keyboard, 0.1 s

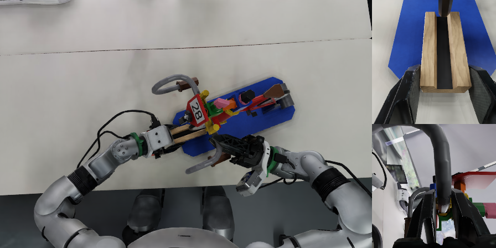R 53 632 62, -92 -26 30, 31 -94 13, 12. L -30 833 93, 83 49 28, 32 -1 -95, 40. Camera 862, -1 99 15, 100 1 0

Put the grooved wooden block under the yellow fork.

R> x12 L> d5 f1 w2 x40
